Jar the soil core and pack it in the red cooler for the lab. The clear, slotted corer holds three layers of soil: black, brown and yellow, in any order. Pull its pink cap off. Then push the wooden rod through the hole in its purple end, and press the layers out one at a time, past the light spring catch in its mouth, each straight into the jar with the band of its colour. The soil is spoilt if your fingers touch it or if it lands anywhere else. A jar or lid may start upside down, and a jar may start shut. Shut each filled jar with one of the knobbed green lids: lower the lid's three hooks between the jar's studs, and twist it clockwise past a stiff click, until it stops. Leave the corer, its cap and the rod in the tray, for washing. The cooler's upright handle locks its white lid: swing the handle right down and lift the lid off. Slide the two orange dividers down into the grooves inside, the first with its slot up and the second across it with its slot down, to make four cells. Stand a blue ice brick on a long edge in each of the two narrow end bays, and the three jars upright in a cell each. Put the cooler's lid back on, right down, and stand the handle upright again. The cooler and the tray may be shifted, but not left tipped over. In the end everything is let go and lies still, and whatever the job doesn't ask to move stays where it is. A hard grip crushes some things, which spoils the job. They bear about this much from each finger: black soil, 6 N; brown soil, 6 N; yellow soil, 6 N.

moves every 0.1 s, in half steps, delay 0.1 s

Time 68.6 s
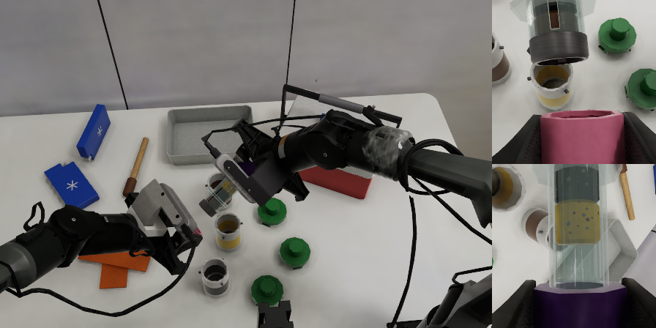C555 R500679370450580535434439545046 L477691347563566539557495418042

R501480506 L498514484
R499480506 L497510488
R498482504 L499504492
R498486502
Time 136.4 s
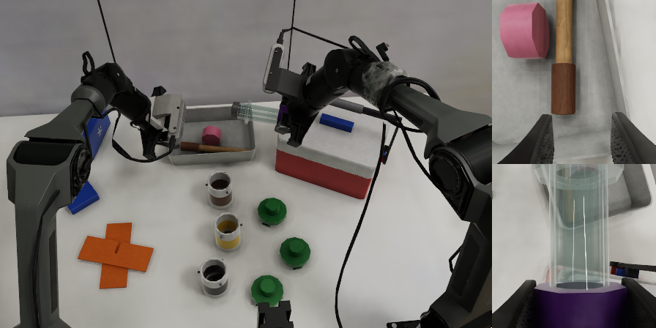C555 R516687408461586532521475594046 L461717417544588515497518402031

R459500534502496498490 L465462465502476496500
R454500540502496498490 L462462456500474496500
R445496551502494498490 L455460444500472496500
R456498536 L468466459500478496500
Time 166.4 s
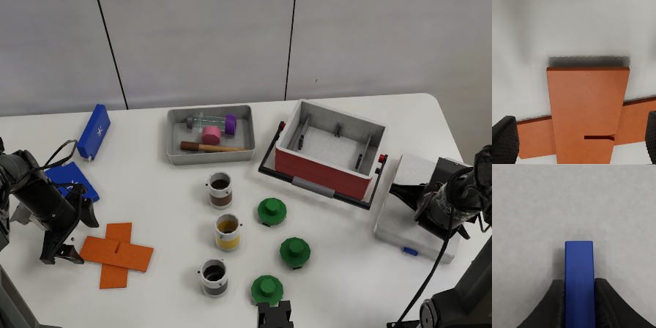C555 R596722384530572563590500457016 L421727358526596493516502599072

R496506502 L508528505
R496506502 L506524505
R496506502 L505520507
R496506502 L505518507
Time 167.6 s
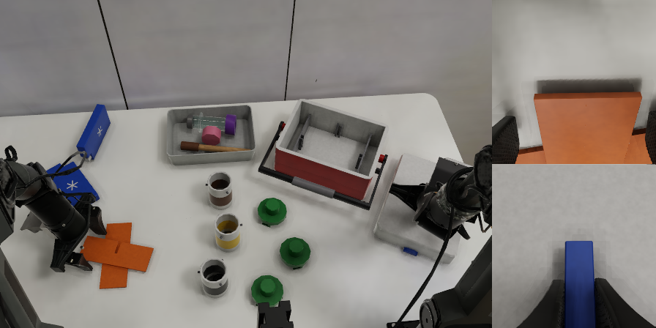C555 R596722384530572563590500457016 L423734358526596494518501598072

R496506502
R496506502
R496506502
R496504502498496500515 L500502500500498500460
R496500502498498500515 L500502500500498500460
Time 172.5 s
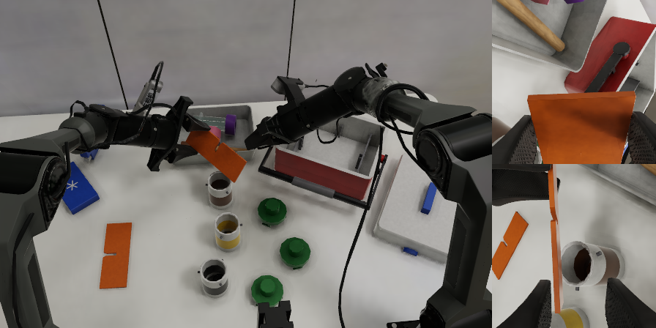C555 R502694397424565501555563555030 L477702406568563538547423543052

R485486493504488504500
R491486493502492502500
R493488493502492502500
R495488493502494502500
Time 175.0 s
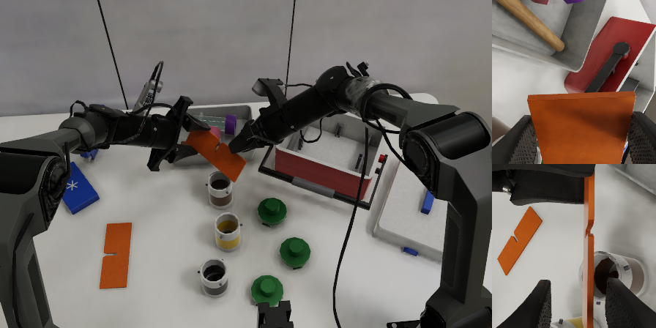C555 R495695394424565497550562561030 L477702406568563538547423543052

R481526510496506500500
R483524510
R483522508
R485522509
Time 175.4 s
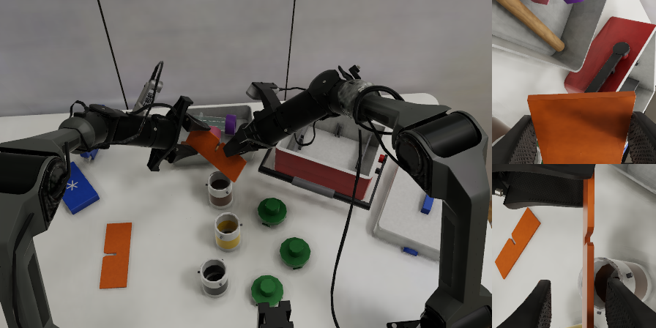C555 R492697394424565497550562560030 L477702406568563538547423543052

R485522509
R489520509
R493516509
R497514510
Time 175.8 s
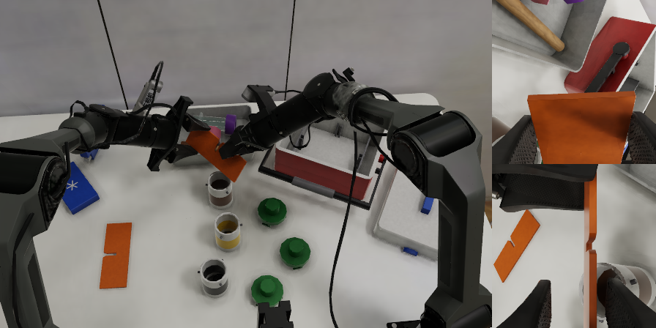C555 R490699394424565497551562560030 L477702406568563538547423543052

R497512510
R497512510
R497512510
R499510508
R500506504
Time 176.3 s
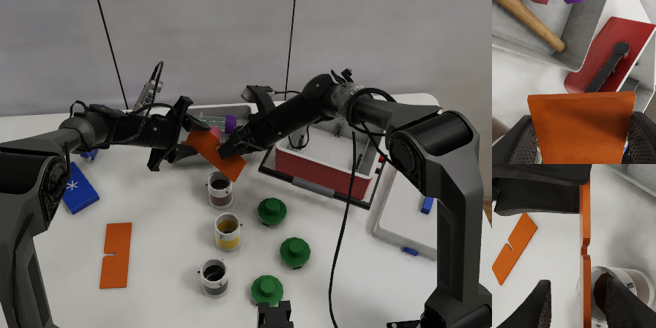C555 R490700395424565497551562559030 L477702406568563538547423543052

hold
hold
hold
hold
R500500500500500500470
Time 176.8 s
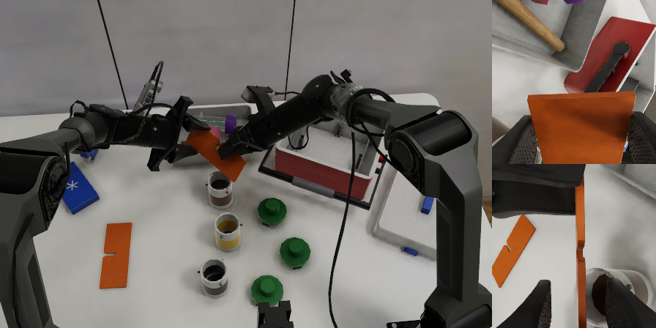C555 R490700395424565498552563558030 L477702406568563538547423543052

R500500500500500500470
R500500500500500500486
hold
hold
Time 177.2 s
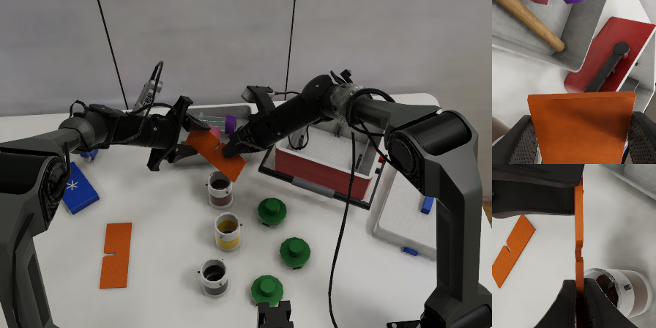C555 R490700395424565498552563558004 L477702406568563538547423543052

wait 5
L500500500500500500522
L500500500500500500522
L498500500500500500517
hold
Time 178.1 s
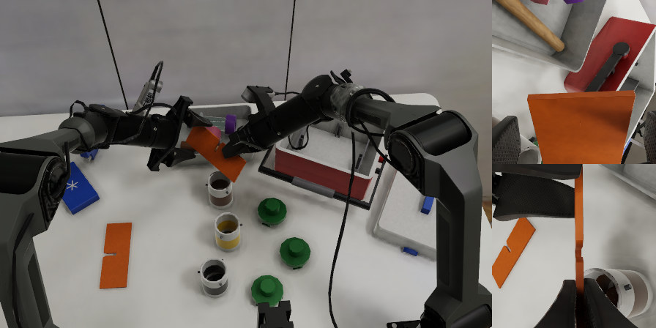C555 R490700395424565498552563558004 L477702406568563538547423543072

hold
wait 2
L479482488
L460464476
L456464472
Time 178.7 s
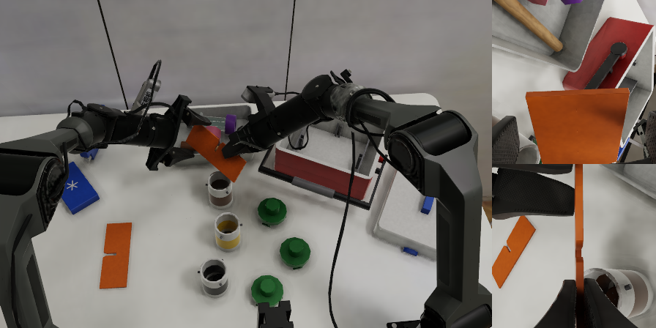C555 R490700395424565498552563558004 L475700406568562539546422543072

R524482506507496493498 L457484466495504508500
R545462514513490487498 L460504460493508515500
R561444518518488482498 L460512456492512519500
R551448515513490487498 L471512465493510515500
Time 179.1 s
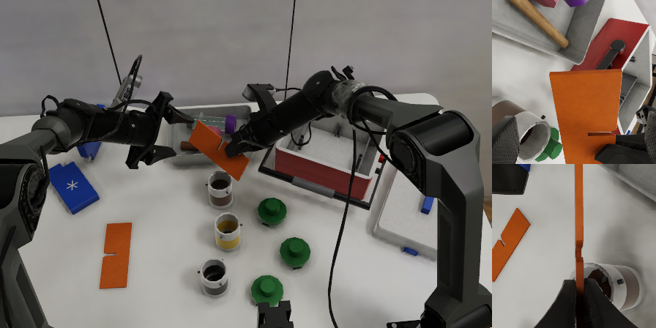C555 R494697397428569498553557563004 L467696401565566537551425542072

R563462516513490485498 L473520467492512517500
R575476517514490483497 L471528465492514521500
R588480522518488480498 L468532461492516525500
R567482518515490485498 L475526469492512519500
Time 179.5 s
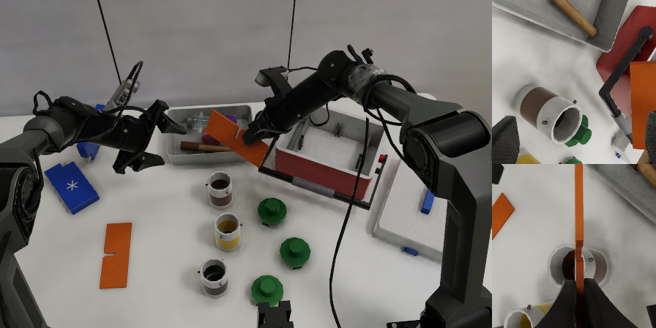C555 R502693399433574499553549569004 L463698397562572532560431540072

R569484519515490485498 L475526469492512519500
R575488519516488483498 L471528467492512521500
R588490524518486480498 L465532463492514525500
R571490519515490485498 L473526471494510520500
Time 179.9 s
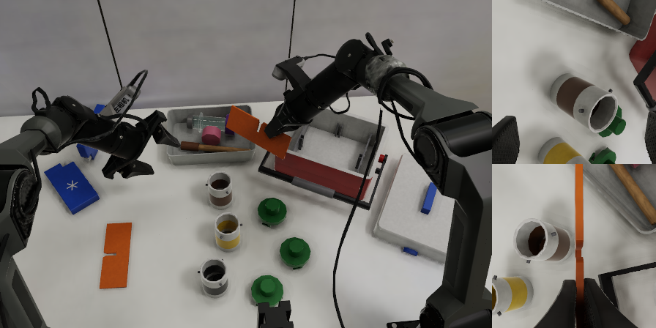C555 R513692403439580501553539575004 L459701392555579526570439537072

R571490519516490483498 L473526471492512521500
R577490519518488484498 L469528467492512523500
R590490525520486480498 L463530462491514527500
R571490519515490485498 L473524471494510520500
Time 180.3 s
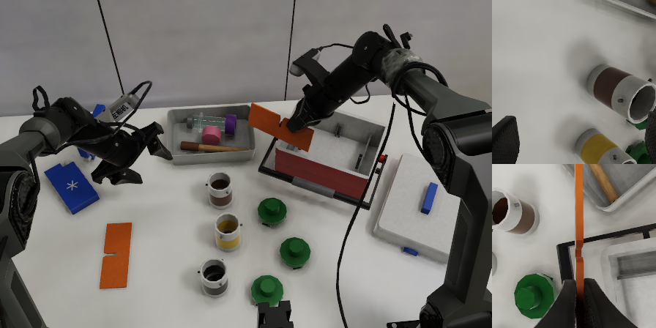C555 R526693407447585505550527582004 L453705388546587520580450533072

R573492519516490483498 L473526471492512519500
R577494519516488481497 L471528467492514523500
R590496525518486480497 L465530463491516527500
R571494519515490485498 L475524469492512521500
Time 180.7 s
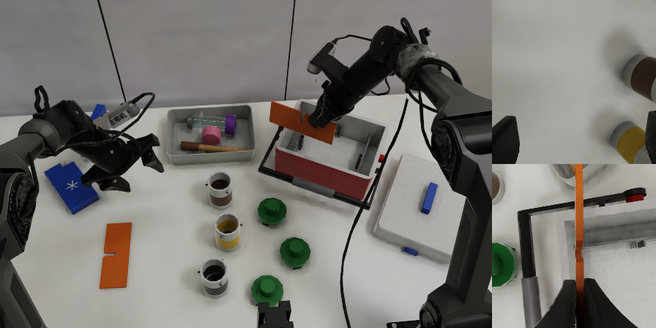C555 R535693410453588508547518586004 L449708384538591515587459529072

R567510516516490483497 L475524469492512521500
R567524518518488482498 L473528465494514524500
R575538519518488480497 L468532461491516527500
R563554518516492483497 L464532460491516529500
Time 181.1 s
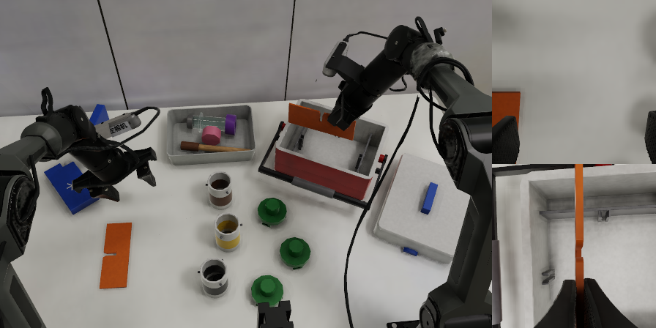C555 R547697413461591512541506591004 L444712378526596508593472523072

R543560514509496489498 L463530464493516527500
R527560509505498494497 L467526469494514526500
R520554506 L474522475496512522500
R516536503 L476520480498510520500
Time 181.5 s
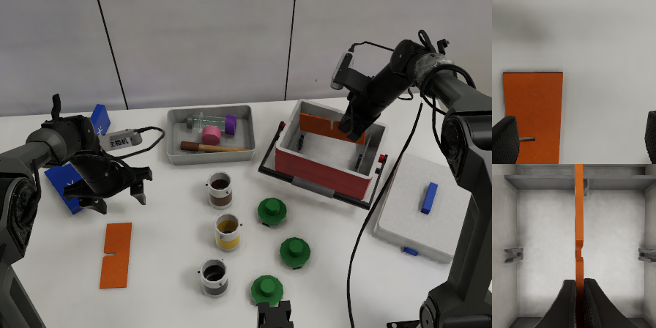C555 R551705415464592514538500592004 L438715373514599502598486516072

R512518503 L478518482498510518500
R508508503 L481516486498508516500
R508504501 L483514490499508514500
R508504501 L485512491499506512500
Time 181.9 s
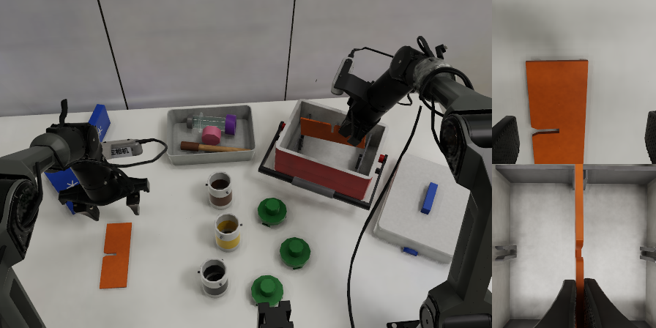C555 R552707415464592515538500592004 L436717370507600500599493512072

R508504501 L485512491499506512500
R508504499 L487514491499506512500
R504504498 L489512493501506510500
L492508495501504506500
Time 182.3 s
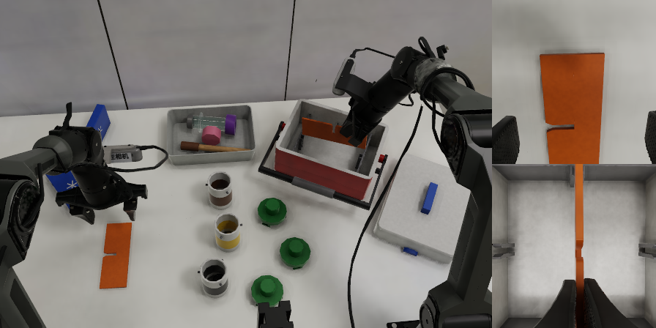C555 R553708415464592515539500592004 L433719368501600499600499508072

L496506498
L498504502
L498504502
L498504502
L498504502
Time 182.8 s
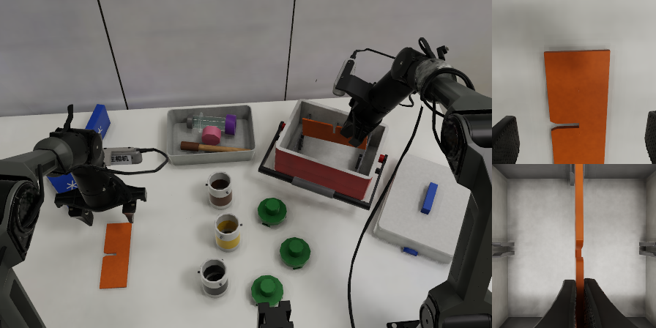C555 R553708415464592515539500592004 L433719368501600499600499508072

L498504502
hold
hold
hold
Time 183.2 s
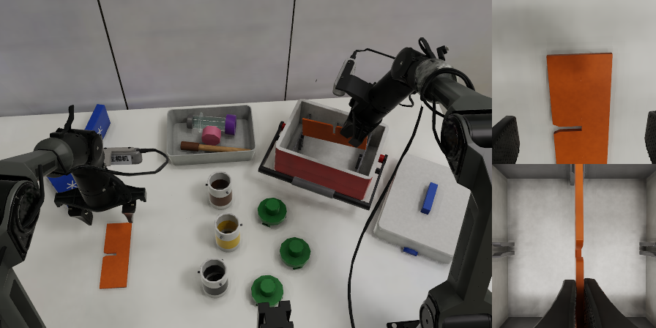C555 R553708415464592515539500592004 L433719368500600500600500507072

hold
R498508502
R494516503
R494522501
R494528499
R492522501
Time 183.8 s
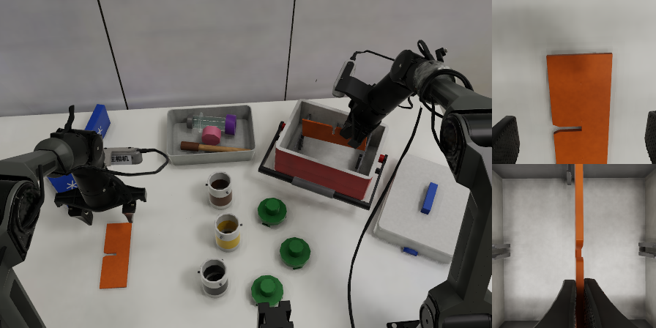C555 R553710415465592516540500592004 L433719368500600500600500507072

R488514503
R485508505
R485504507
R491510505503500508498
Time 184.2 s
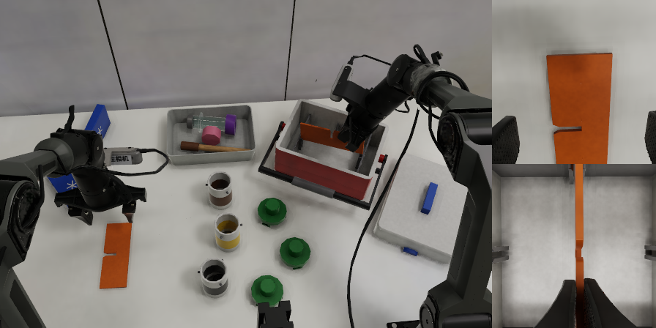C555 R552712415465592515540500592004 L433719368500600500600500507072

R500516504507500515497
R502524502508498517497
R502528502508500517497
R500532502507500511497
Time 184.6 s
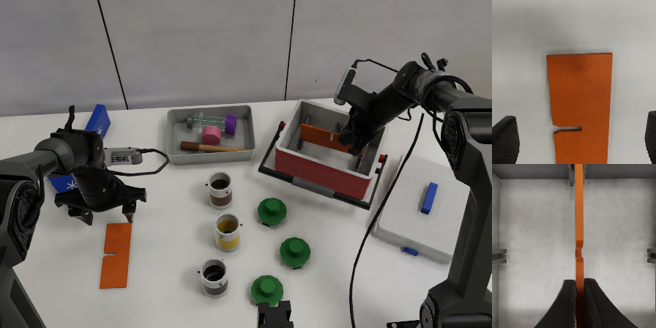C555 R553715415457589518539500592004 L433719368500600500600500507072

R498532502503500506497
R498528502
R496524500
R496520500
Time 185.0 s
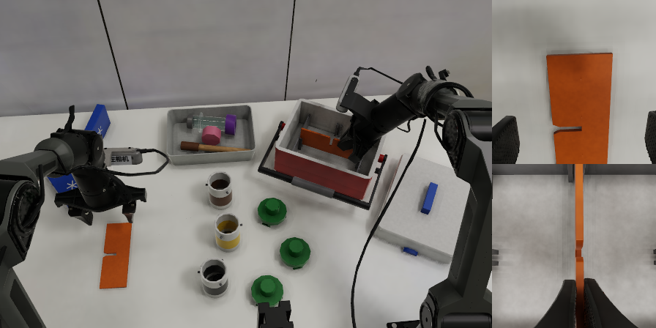C555 R553720415455587520539499592004 L433719368500600500600500507072

R496520500
R496522500
R496522500
R498518500
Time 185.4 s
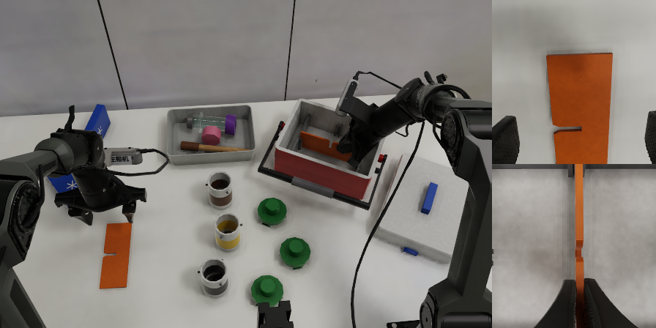C555 R553723415455587520540499592004 L433719368500600500600500507072

R498510500
R496506500
R496506500
R498506500
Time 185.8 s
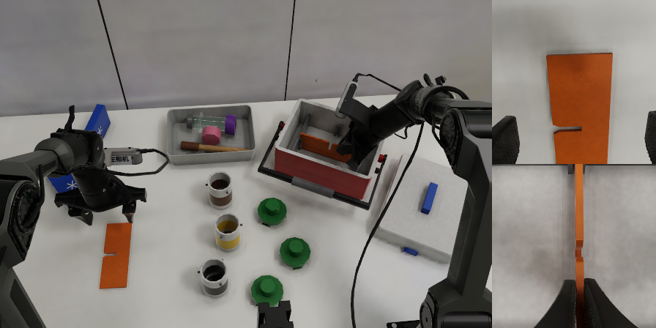C555 R553723415455587520539499592004 L433719368500600500600500507072

R498506500
R498504500
R498504500
R498504500
R498504500 L502526498
R498504500 L502546498
L502554498
L502542500
L502532502
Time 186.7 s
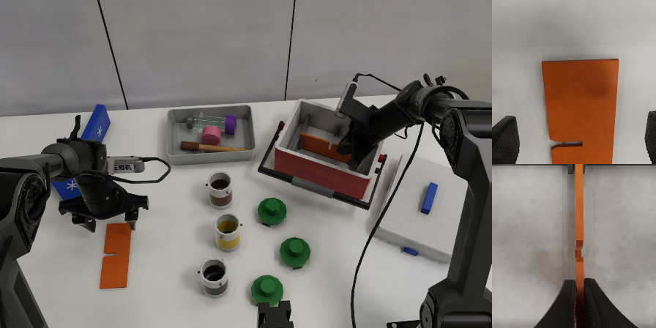C555 R553723415455587520539499592004 L433727367500600499600500508072

L502528504
R500504500 L502524502
L502522502
L500520500
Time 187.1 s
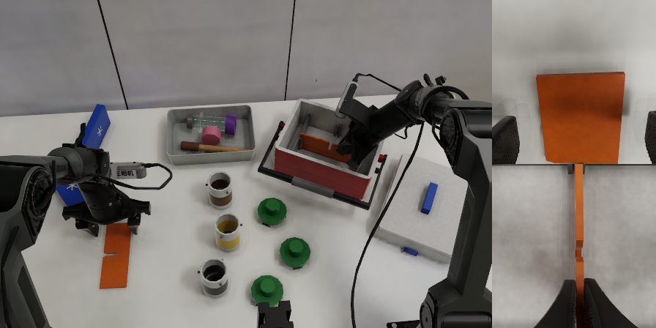C555 R553723415455587520539499592004 L433731367500600499600500508072

L500518500
L500518500
L500516502
L500510502
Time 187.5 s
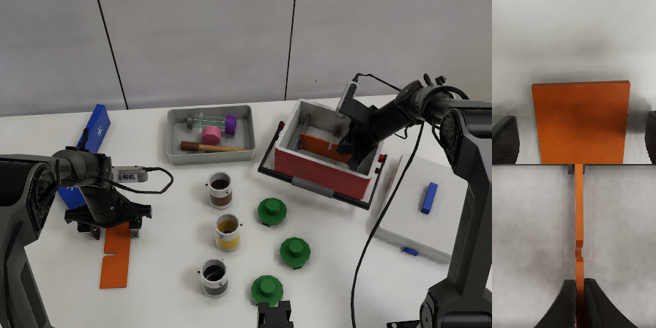C555 R553723415455587520539499592004 L433734367500600499600500507072

L500504500
hold
hold
L500504500
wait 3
R500502500500500502527 L500504500500500500460
R500500500500500502527 L500504500500500500460
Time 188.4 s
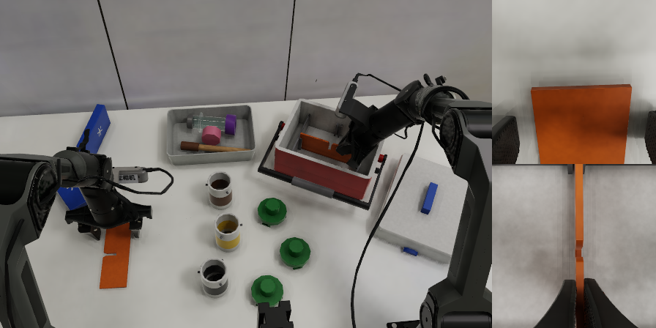C555 R552724415455587520540500592012 L433734368499600500600501507057

R509466493500500500518 L508466499500500498460
R520428484 L516428500500498496460
R499398464493510505500 L548408507504496480460
R477382442483520514500 L577404515507492465460
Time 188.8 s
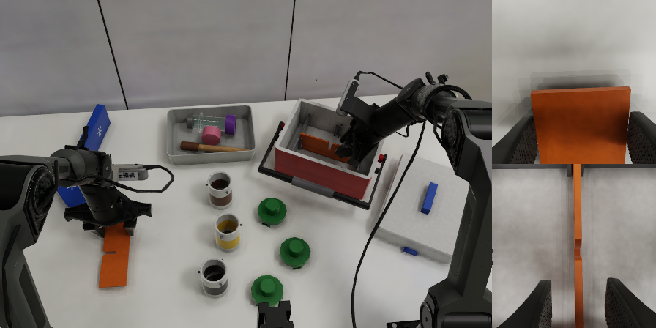C555 R553719415455587521541500591030 L434730368500600500600500508051

R460396434478522516500 L586418520508494459490
R454412435478520516500 L583428518508494461490
R454424437481518514500 L577434515507496465490
R468446453485512509500 L555450511506498474490
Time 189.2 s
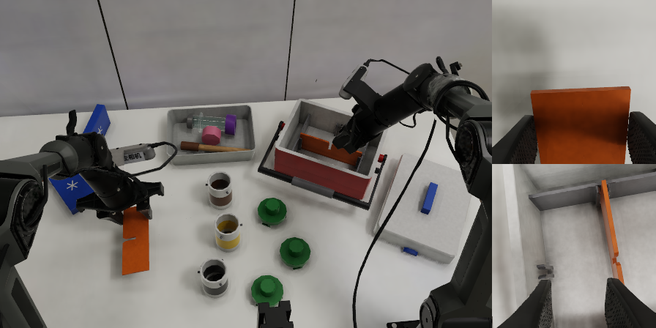C555 R548704407450584519553512584030 L446719370520598504597480513051

R470444455487514509500 L555450513506498474490
R465438450485516511500 L559444516509498473490
R459430444483518512500 L569436517509496467490
R470446457487512509500 L555446515508498475490
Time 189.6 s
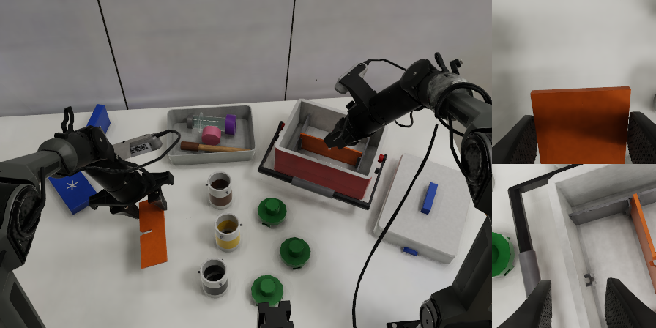C555 R542696401447583518560521577030 L454714371532594507593467515051

R459438444483516512500 L569436517509498469490
R444424428478522516500 L584424520512496461490
R437426422478526518500 L591418519512496457490
R437436422480524518500 L587418518512496459490
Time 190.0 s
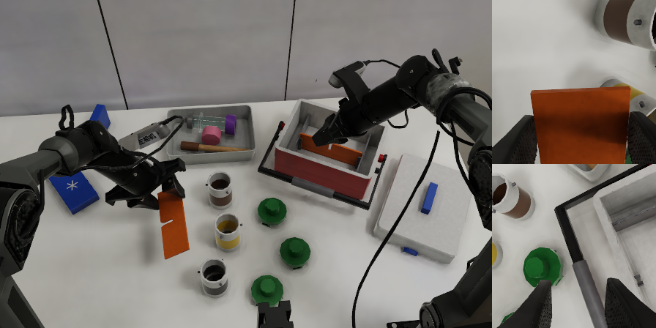C555 R533685392443580517568534565030 L467706374549586512584449517051

R441450426480522516500 L579422517512496461490
R463466450487514511500 L557438513509500473490
R462474454489516509500 L555438513511500473490
R455478450489518511500 L561434514511498469490
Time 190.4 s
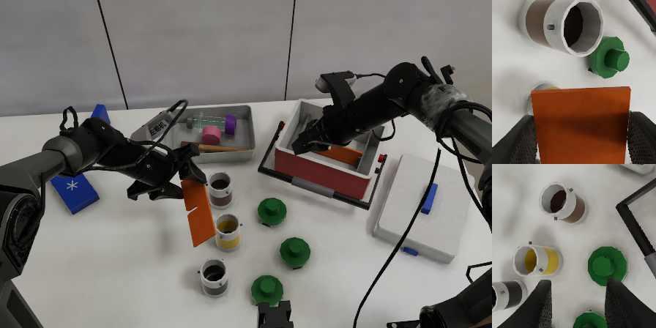C555 R524680383439578515570545556030 L475700376560578516576438519051

R446480439487522513500 L571428515511498465490
R462482454491516511500 L553438511511498473490
R462486456491518511500 L531454509510500483490
R454490451491520513500 L515464507509500491490
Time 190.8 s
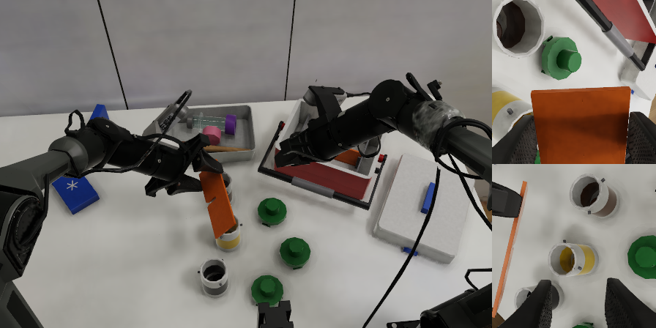C555 R516679374436575515573553544030 L484694377570568519566427519051

R449494445489520513500 L509470507509502495490
R462492458491516511500 L508472505507502495490
R469490465493514509500 L508472505507502495490
R473490469495514510500 L508472505507502495490
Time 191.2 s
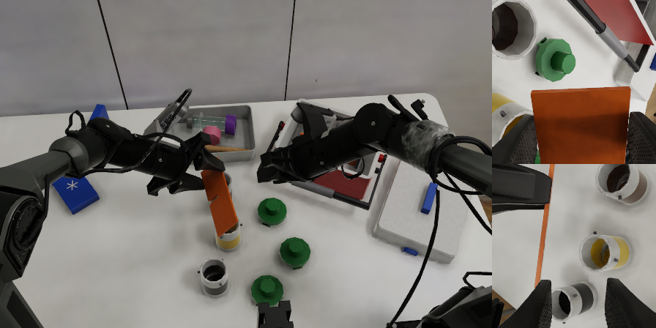C555 R508680366434573516574559533030 L484694377571568520565427518051

R475490471497512510500 L506474505506502497490
R478490474497510508500 L506482503
R484488480497508506500 L504490498
R487486485499508506500 L502498496
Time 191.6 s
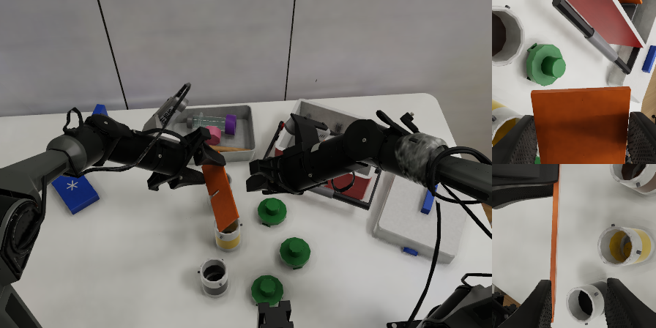C555 R504681362432572517573563527030 L485691378572566522564425516051

R489488487500506504500
R491490487502504504500
R493490487502504504500
R493490485
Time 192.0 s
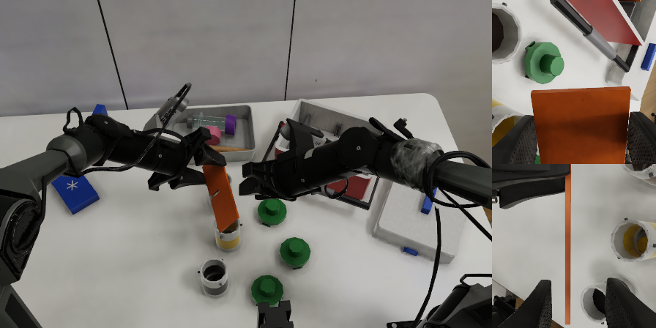C555 R501681360432571518573565522030 L485691378572566521564425516051

R497488490
R500486496
R504488498
R504488500
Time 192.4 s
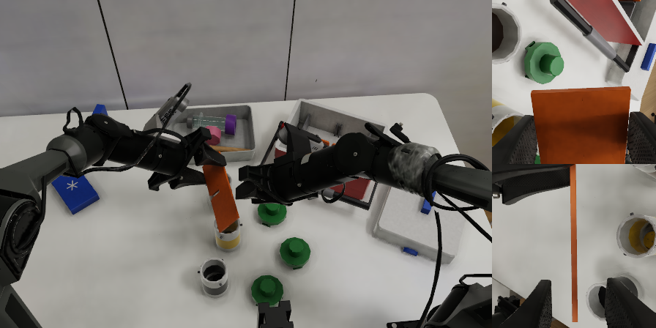C555 R500681359431570518573566520030 L485691378572566521564425516051

R504486498
R506488499
R504490500
R502494500
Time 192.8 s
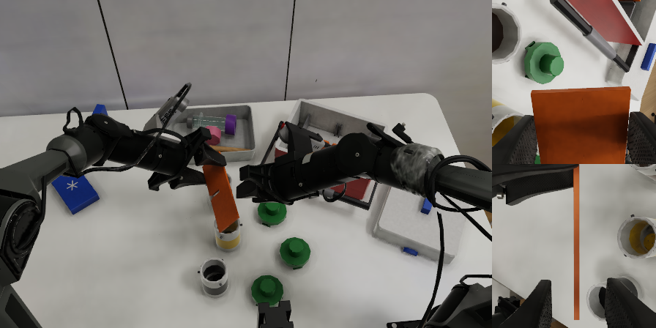C555 R500680359431570519572566522030 L485691378572566521564425516051

hold
hold
hold
hold
